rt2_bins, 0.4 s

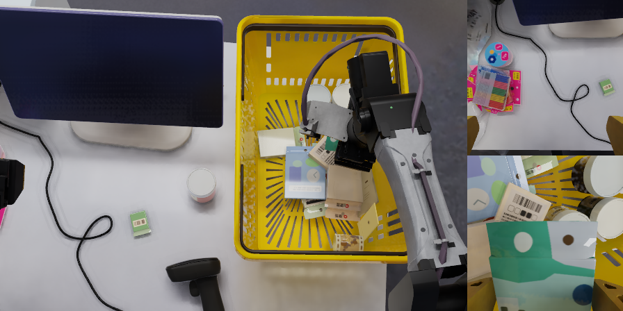R 455 -202 151, 26 2 -96, 96 -13 26, 62. L 275 350 316, 46 1 -89, 0 -100 -1, 94. Camera 64 -38 1088, 33 4 -94, 12 -99 0

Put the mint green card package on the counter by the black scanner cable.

0 83 167 185 163 141 118 199 128 128 128 128 128 128 0
